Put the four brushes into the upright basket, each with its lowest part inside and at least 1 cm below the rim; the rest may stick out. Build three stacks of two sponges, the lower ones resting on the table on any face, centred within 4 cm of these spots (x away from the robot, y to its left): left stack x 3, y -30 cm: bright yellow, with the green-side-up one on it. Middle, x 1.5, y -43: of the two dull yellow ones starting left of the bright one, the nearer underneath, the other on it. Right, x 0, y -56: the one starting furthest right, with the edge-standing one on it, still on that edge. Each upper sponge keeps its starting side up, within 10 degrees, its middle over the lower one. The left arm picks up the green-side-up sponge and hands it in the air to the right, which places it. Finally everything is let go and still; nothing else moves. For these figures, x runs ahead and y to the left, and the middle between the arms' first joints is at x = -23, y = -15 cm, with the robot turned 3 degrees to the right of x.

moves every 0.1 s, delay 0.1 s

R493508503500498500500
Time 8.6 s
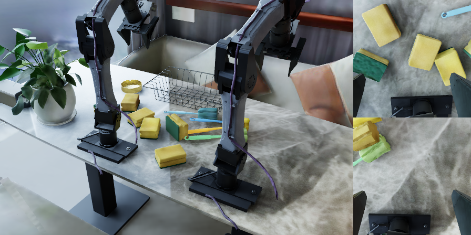C531 R580614509524588541588499452087 L459614575524589538586498449087

R485515506500497500500
R477520509502490499500
R472517508504485498500
R472514507505480497500
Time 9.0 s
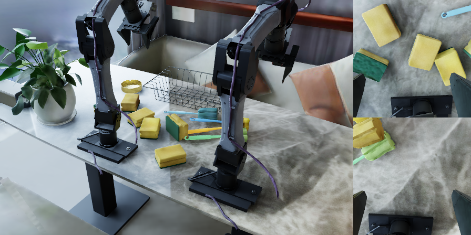C531 R575623512519589541591499459087 L459614575524589538586498449087

R474512508506475498500
R475512509506472499500
R475511509506471499500
R474510510507470499500
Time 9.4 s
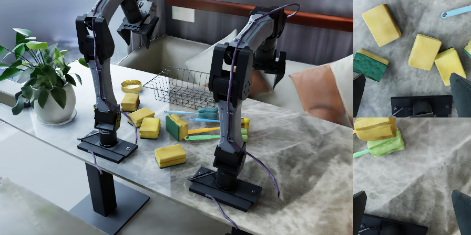C531 R568630514510589545598499481087 L459614575524589538586498449087

R474510510508469499500
R474510510508468500463
R474510511508468500463
R474509511508468500480
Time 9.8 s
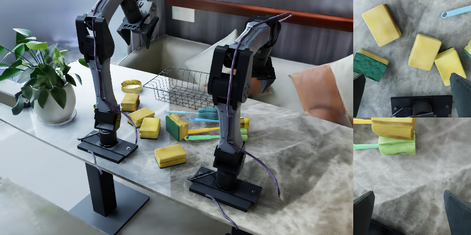C531 R562637517496587548600500508051 L459614575524589538586498449087

R473509511508468501500
R474509511509468501500
R474510512509468502500
R474511512508468502500
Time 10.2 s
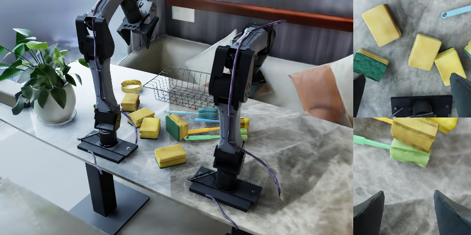C531 R555642519481586548593501536050 L459614575524589538586498449087

R473512513507468503500
R474514513507469503500
R474515513507469503500
R474515512507469504500
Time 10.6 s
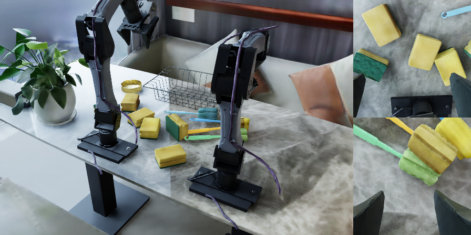C531 R548647522466584542579501561050 L459614575524589538586498449087

R474515512507469504500
R474515512507469505500
R473514512507469505500
R473514511506469505500
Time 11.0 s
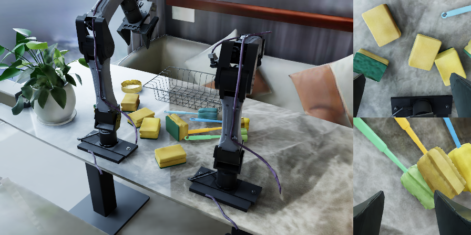C531 R542654525453582532558502581050 L459614575524589538586498449087

R473514509506469506500
R474514510506470506500
R474513512507470506500
R473513514507472506500
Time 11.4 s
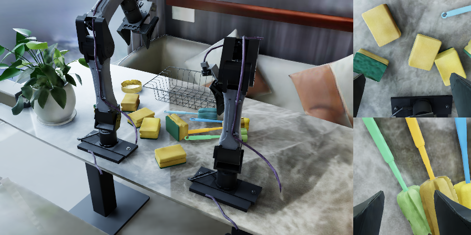C531 R534662526443581515532505595050 L459614575524589538586498449087

R474511516508475506500
R479504515508482505500
R482502515508487505500
R484501516508490505500
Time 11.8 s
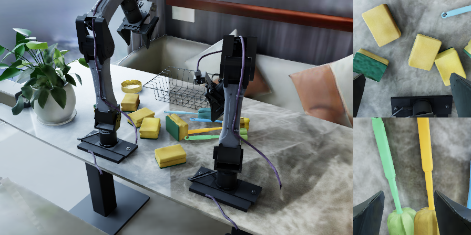C531 R528667527439579503512505599050 L459614575524589538586498449087

R484502514506492505500
R485502513505494504500
R486501512505496504500
R487501511504497504500
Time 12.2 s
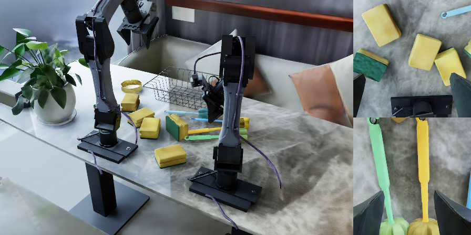C531 R526670529438579502506502600050 L459614575524589538586498449087

R489501508503498504500
R489503506502498504500
R489504505502499504500
R489505503501499504500
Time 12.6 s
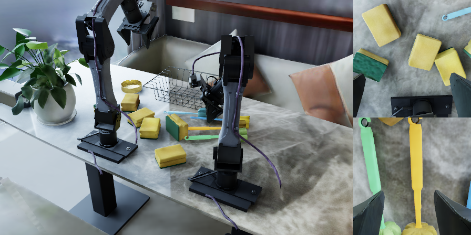C531 R525671531438579503504499600050 L459614575524589538586498449087

R490503502500499504500
R491501502500500504500
R491500502500500504500
R491499502500500504500
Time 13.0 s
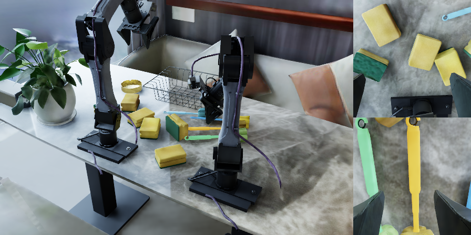C531 R524672531438579503504499600050 L459614575524589538586498449087

R492499501500500504500
R492499501500500504500
R493499501500500504500
R495500501
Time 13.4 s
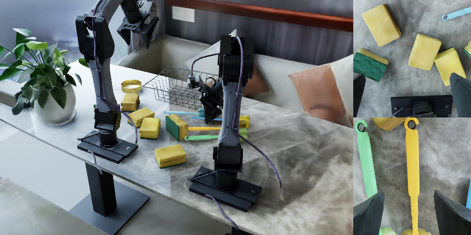C531 R523672531437577503504499600050 L459614575524589538586498449087

R497500500
hold
hold
hold
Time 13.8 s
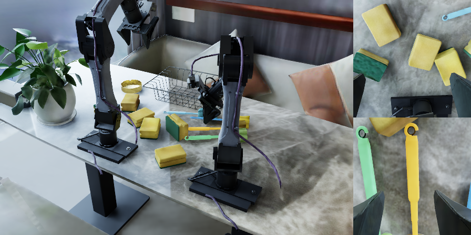C531 R522672531435576503504500600050 L459614575524589538586498449087

hold
R499508502500499499500
R498517503500498499500
R498523501499497499500
R500524499498497499500
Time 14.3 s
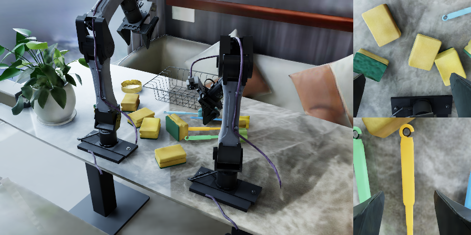C531 R521676532435576502503499600050 L459614575524589538586498449087

R501516499
R501514499
R501513500
R502512499
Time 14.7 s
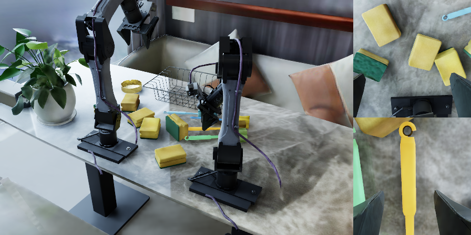C531 R521681532435576501502500600050 L459614575524589538586498449087

R502511499
R502510500
R502510500
R502510499
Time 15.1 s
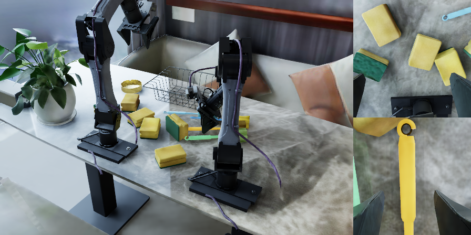C531 R521684532435576501502500600050 L459614575524589538586498449087

R502510499
R502507499
R502505499
R502503500
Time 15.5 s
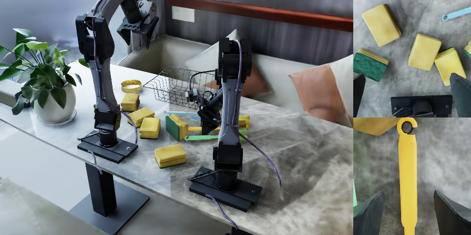C531 R521686532435576501502501600050 L459614575524589538586498449087

R502502500
R502502500
R502502500501498499460
R502502500501498499460
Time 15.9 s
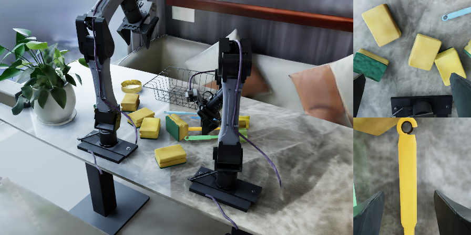C531 R521686532435576501501500600032 L459614575524589538586498449087

R502501500501499499474
R502501500500499499494
R502501500
hold
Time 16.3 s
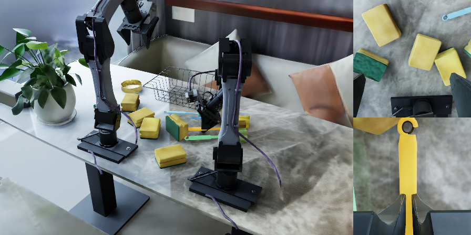C531 R521687532435576500500500600004 L459614575524589538586498449087

hold
hold
hold
hold
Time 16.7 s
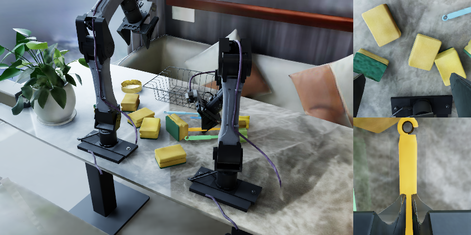C531 R521687532436577500500500600004 L459614575524589538586498449087

R501499502
R501499502
R500499502
R500498502
R500498502
R500499502
R500498502
R500499502
R500499502
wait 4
R506491503
R513483506
R515469509
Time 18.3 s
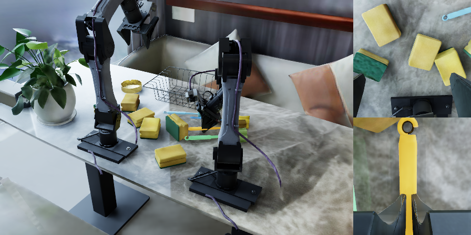C531 R521684532436576499499501600004 L459614575524589538586498449087

R517461510
R512450509504501499500
R507440508506503498500
R501439516508507497500
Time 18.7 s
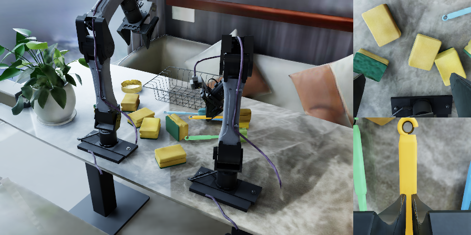C531 R525671534435576497500504600004 L459614575524589538586498449087

R497440524509510496500
R492456529506513496500
R487470529503513496500
R484483531501514496500
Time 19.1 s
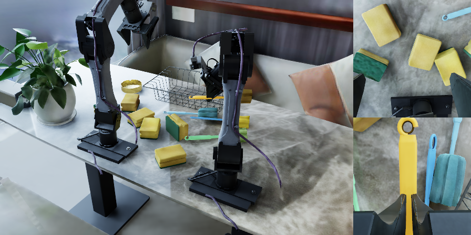C531 R524655545439579511510494599004 L459614575524589538586498449087

R485492536501514496500
R486502536498515497500
R487506535498515498500
R487505537499515498500
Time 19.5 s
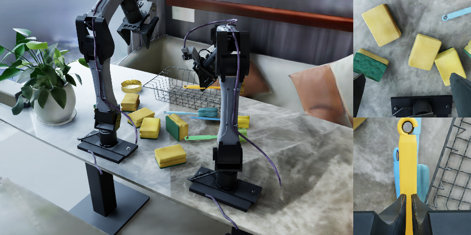C531 R519653559444580522522488597004 L459614575524589538586498449087

R487502537500515499500
R487502539500515499500
R488503538500515499500
R489504539501514500500
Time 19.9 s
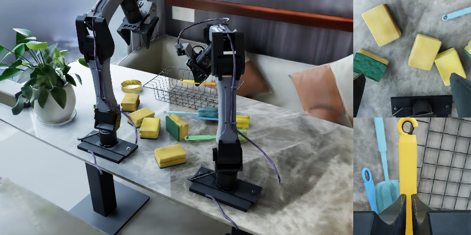C531 R516654573449580532535485593004 L459614575524589538586498449087

R490504540501514500500
R491504540502514501500
R492505541503514501500
R493513537503513501500
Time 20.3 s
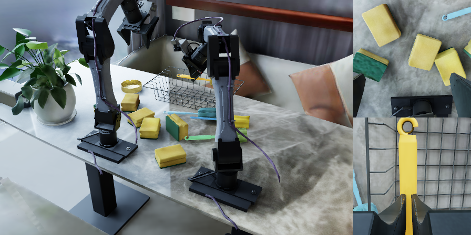C531 R513655587453578541546482587004 L459614575524589538586498449087

R494520536503513501500
R497530527501511501500
R499537521501510501500
R501539512500508500500
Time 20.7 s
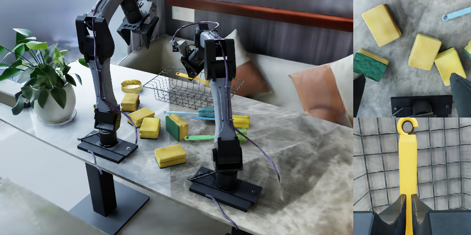C531 R512662600457573552556476580004 L459614575524589538586498449087

R501543501496506500500
R501540495494504500500
R501537494495502499500
R501532495496501499500
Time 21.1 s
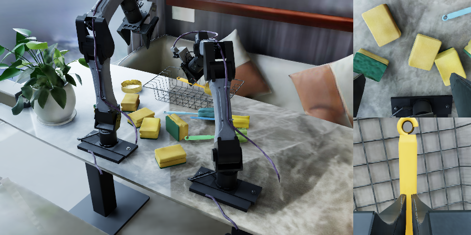C531 R513671601458573554559477577004 L459614575524589538586498449087

R501528495497501499500
R502527494497501499500
R502526493496501499500
R502524493496501499500
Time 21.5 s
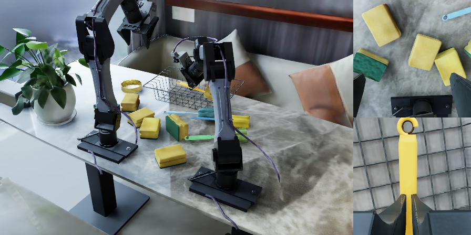C531 R513675602459573554559477577004 L459614575524589538586498449087

R503522494497501499500
R503522493497501499500
R503523493496501499500
R503522493496501499500
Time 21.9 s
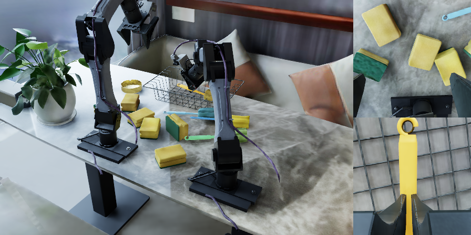C531 R513678601459573554559477577004 L459614575524589538586498449087

R503519494497501499500
R503516494497501499500
R503514494497501499531
R503513494497501499531
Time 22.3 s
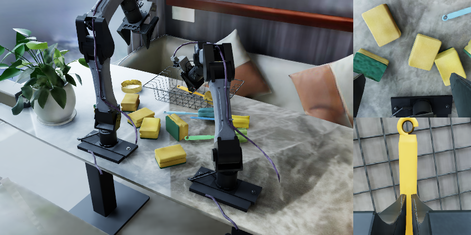C531 R513679601459573554559477577016 L459614575524589538586498449087

R503514494497501499518
R503512495
R502508497
R501503499
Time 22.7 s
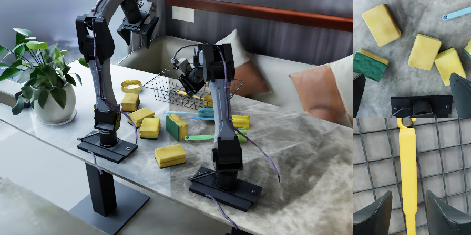C531 R513682600459575552559478577034 L459614575524589538586498449087

hold
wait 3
R502489497
R504479495
R505464493
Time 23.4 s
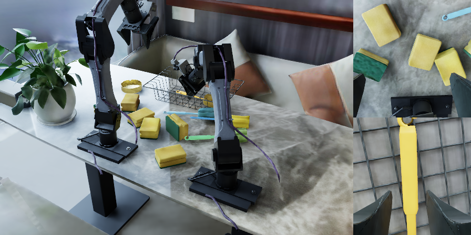C531 R514683598460576550559480578034 L459614575524589538586498449087

R505446496
R508423499506497502500
R507421508511497503500
R506430513514497503500
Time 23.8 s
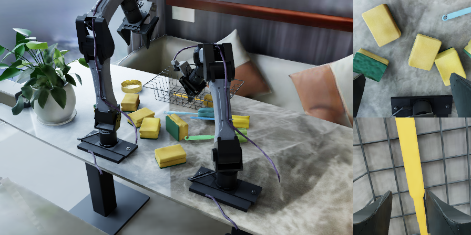C531 R515678593460581543559487579034 L459614575524589538586498449087

R506428505511495503500
R511434492506493503540
R517432488508491504540
R524437484509490505532
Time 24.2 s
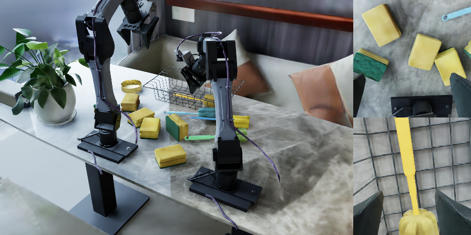C531 R519669590458581540557489581074 L459614575524589538586498449087

R526442480509489505511
R525450477509488505506
R523460473508487505500
R522468469506487504500
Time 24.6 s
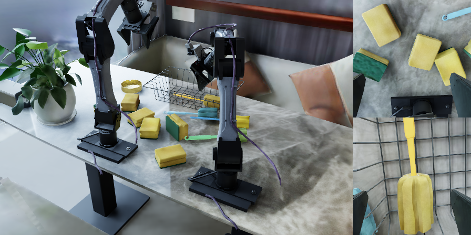C531 R529661583452580537552491585084 L459614575524589538586498449087

R522472468505487504500
R522473469506487504500
R523472470507487504500
R523471470507487504500
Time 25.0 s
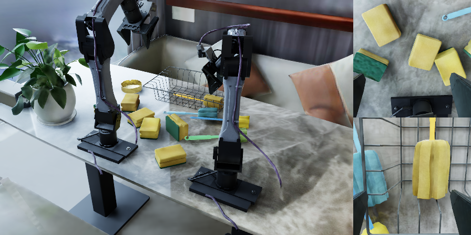C531 R538661571447580528544498590084 L459614575524589538586498449087

R523472471507487503500
R523473472508487503500
R523473473509487503500
R524475473509487503500
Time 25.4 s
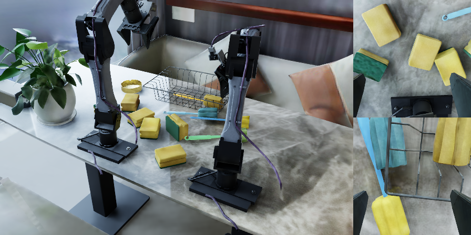C531 R547660560442579519536504593084 L459614575524589538586498449087

R524477474510488502500
R523485477510488501500
R521493477509489501500
R516502480507490501500
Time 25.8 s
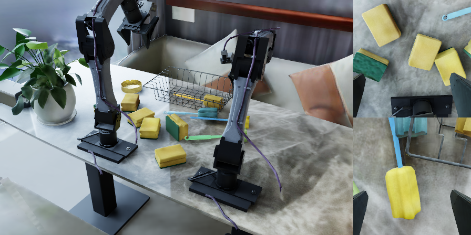C531 R555661551438577514528505596084 L459614575524589538586498449087

R512506485507491501500
R507502490506493500500
R504503494506495499500
R504504497506497499500
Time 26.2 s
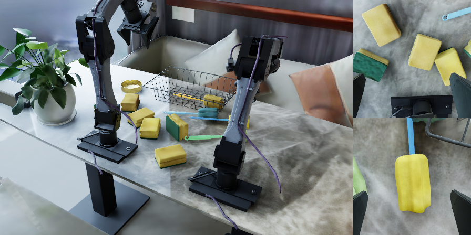C531 R558666547436576511521504598084 L459614575524589538586498449087

R503502497504498499500
R504499497504498499500
R503498499504499499500
R503499498504499500500
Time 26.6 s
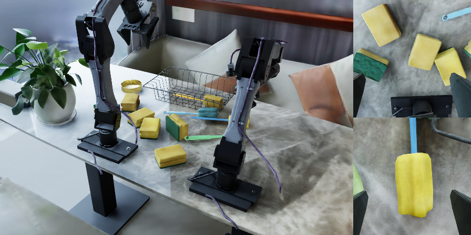C531 R558670546436576510520504598084 L459614575524589538586498449087

R503498498504499500500
R503498499504499500500
R502499500504500500500
R502498500503500500500
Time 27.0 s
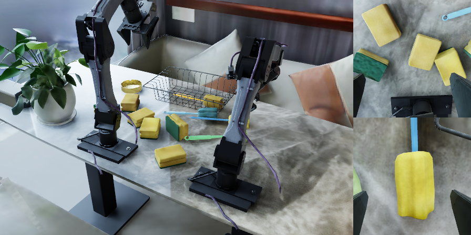C531 R559672546436576511519503598084 L459614575524589538586498449087

R501496499
R501493500
R501493500
R501493500
R502493500
R502493500
R501494501
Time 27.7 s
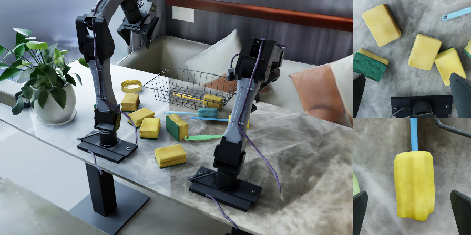C531 R559673545436576511520502598084 L459614575524589538586498449087

R500494501
R499494501
R499494501
R499495502
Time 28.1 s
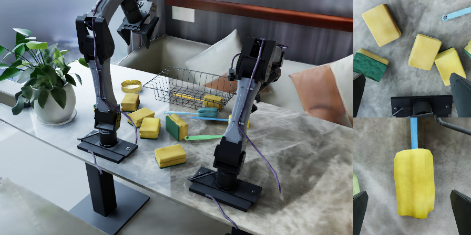C531 R559672545436576512519501598084 L459614575524589538586498449087

R499497501
hold
hold
hold
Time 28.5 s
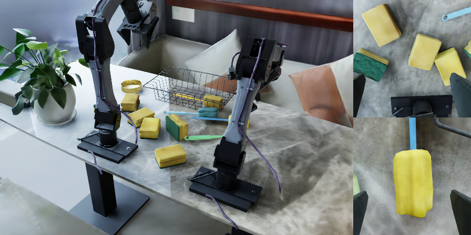C531 R559671546436576512519500598084 L459614575524589538586498449087

R500508502
R501517503500499499500
R500523502
R499526500
R498523498497498501500
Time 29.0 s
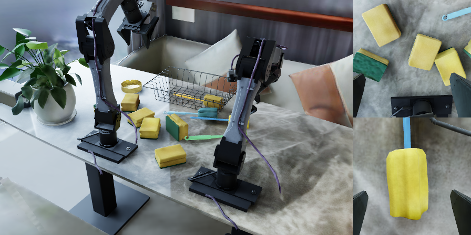C531 R560675547437576515519497598084 L459614575524589538586498449087

R498523497496498501500
R498525497496499501500
R498526497496499501500
R497525496495499502500
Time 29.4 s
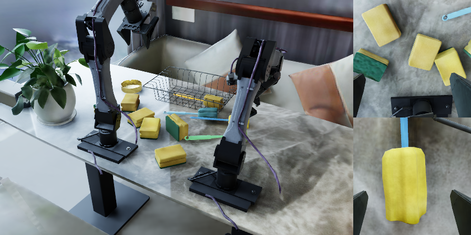C531 R560677547437576516519495598084 L459614575524589538586498449087

R497524496494499502500
R497525496494499502500
R497526496495499502500
R497526496495499502500
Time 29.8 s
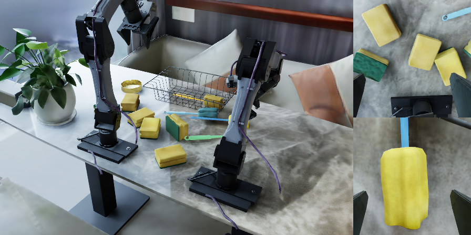C531 R560680547437576516519495598084 L459614575524589538586498449087

R497523496495499502500
R497520496494499502500
R497518496495500502500
R498517497495500501500
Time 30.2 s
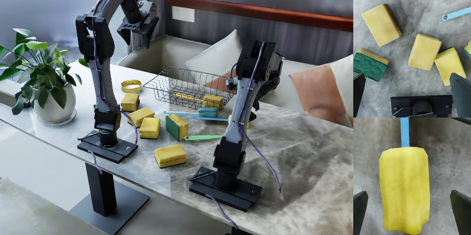C531 R560682547437576515518495598084 L459614575524589538586498449087

R497517496495499501500
R497516496495500502460
R498514497495500501460
R499508498497500500460
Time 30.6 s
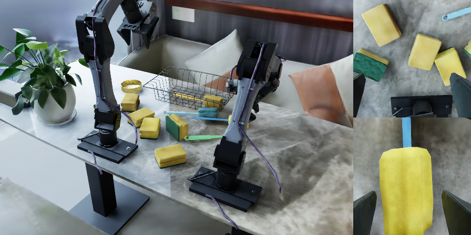C531 R559685547436576513518499598045 L459614575524589538586498449087

R500503499499500500477
R501501499499500499484
R501501499499500499489
R501501499499500499489
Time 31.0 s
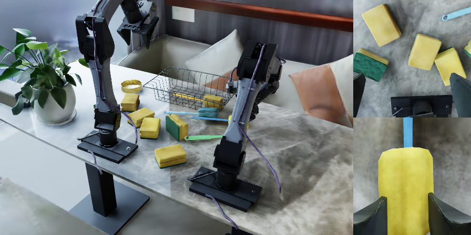C531 R559686546436576513519499598034 L459614575524589538586498449087

R501501499499500499489
hold
hold
hold
hold
